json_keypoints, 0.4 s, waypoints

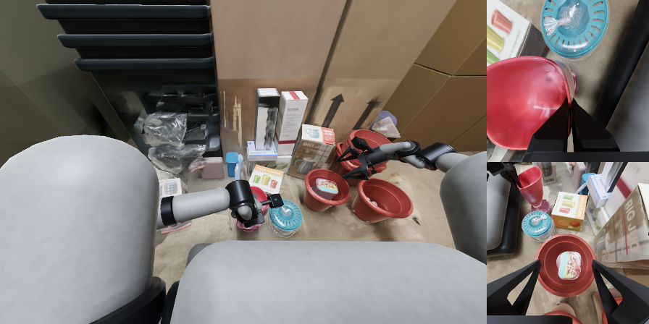R 486 -340 272, 11 70 -71, 99 -15 0, 87. L 332 15 171, 21 -22 -95, -95 -25 -15, 3. Base. Camera 66 59 736, 70 0 -72, 0 -100 1
{"right": {"points": [473.8, -423.9, 356.2, 433.6, -331.8, 271.6, 539.3, -347.8, 271.5]}, "left": {"points": [306.2, 41.6, 285.4, 320.9, 12.3, 169.4, 342.5, 18.0, 172.9]}, "base": [0.0, 0.0, 0.000]}

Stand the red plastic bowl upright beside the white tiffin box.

{"right": {"points": [473.8, -423.9, 356.2, 433.0, -331.8, 271.5, 540.0, -348.0, 271.5]}, "left": {"points": [306.6, 44.1, 285.1, 322.8, 16.2, 169.1, 341.9, 21.4, 172.2]}}
